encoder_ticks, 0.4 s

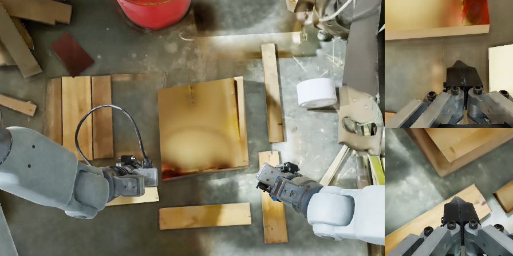R joints -24 35 -82 99 40 -14 24, 281 -173 44, 42 29 -86, 84 -47 25, 0. L joints -11 -65 128 -96 -57 5 -27, 300 115 42, 25 -34 -91, -96 0 -27, 0. Camera 132 12 1330, 20 -1 -98, -6 -100 0
1770,2449,1118,3170,2500,1887,2324,0,1925,1307,3508,959,1403,2105,1744,0

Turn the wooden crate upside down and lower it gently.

1844,2478,1068,3099,2351,1914,2204,0,1961,1300,3503,1011,1443,2062,1709,0
